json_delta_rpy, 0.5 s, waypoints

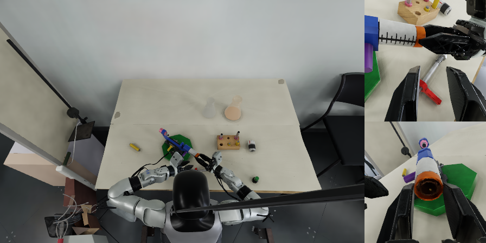R 284 -51 102, 63 78 0, 70 -57 -43, 28. L 240 -3 117, 38 -83 -41, -77 -53 35, 27. Camera -96 17 1053, 53 1 -85, -3 -100 -3

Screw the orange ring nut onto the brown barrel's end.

{"right": {"position": {"x": 1.3, "y": 0.0, "z": 2.2}, "rotation": {"roll": 20.4, "pitch": 22.2, "yaw": 3.8}, "grip": 0.00}, "left": {"position": {"x": 0.1, "y": 0.1, "z": 0.3}, "grip": 0.33}}
